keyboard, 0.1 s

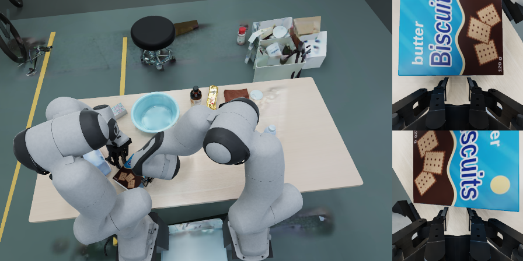R -256 1131 349, -42 87 -27, 50 47 73, 28. L -401 1133 442, 8 89 -44, -53 -34 -78, 28. Camera 1176, -2 87 49, 100 2 0

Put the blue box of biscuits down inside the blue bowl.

R> f2 L> f1
